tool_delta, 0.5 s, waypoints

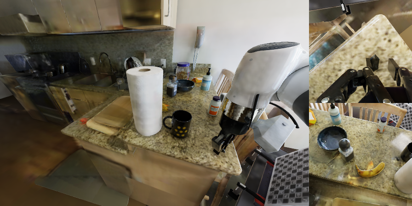R 243 360 244, 1 100 1, -86 1 -50, 36. Camera 378, -1 53 85, 100 2 0

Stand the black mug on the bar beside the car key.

R485501439500500500500
